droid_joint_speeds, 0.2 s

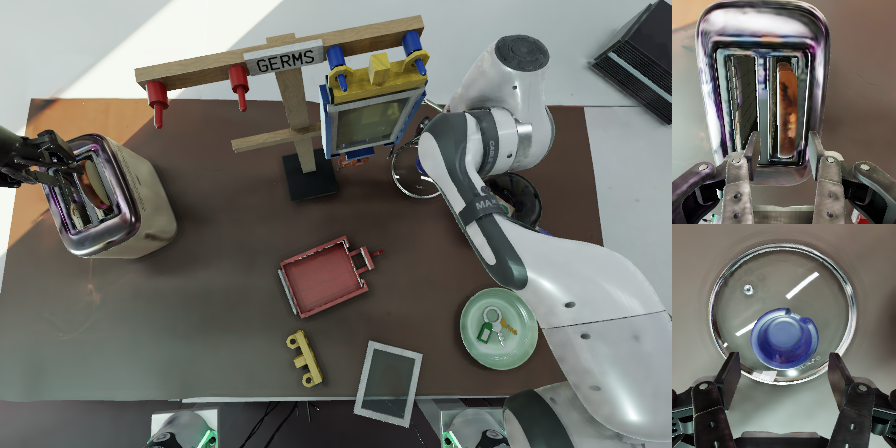R joints 17 44 -11 -61 7 104 51, 739 -250 97, -1 -1 -100, -67 -74 1, 69. L joints -7 14 12 -85 -4 100 -19, 635 490 257, 0 1 -100, 47 -88 -1, 46. Camera 470 4 763, 15 -2 -99, 0 -100 2

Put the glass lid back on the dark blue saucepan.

[0.00, 0.04, 0.01, -0.07, 0.00, 0.11, -0.04, 0.03, 0.00, 0.00, 0.00, 0.00, 0.00, 0.00, 0.00, 0.48]
